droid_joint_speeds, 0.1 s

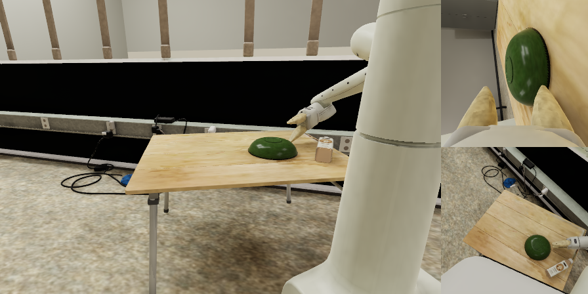R joints -11 76 24 52 43 90 -35, 536 -86 69, -37 88 -30, 14 -27 -95, 80. Camera -353 469 332, 91 -26 -31, -27 -96 0

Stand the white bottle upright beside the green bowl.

[-0.01, 0.00, -0.03, -0.05, 0.00, 0.03, 0.00, 0.46]
